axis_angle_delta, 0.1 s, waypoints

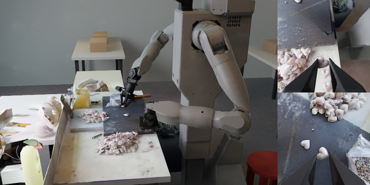R 428 -209 45, 38 27 -88, 52 -85 -3, 31. L 317 142 32, -1 -58 -82, -100 7 -4, 30. Camera 534 1803 865, -9 -93 -34, -99 10 0

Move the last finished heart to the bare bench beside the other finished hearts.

right position: -0.6 0.0 -0.3; rotation: 0.52 0.19 -0.83 0.9; gripper: 2.2
left position: -0.2 0.6 -0.9; rotation: -0.18 0.12 -0.98 2.9; gripper: 2.0
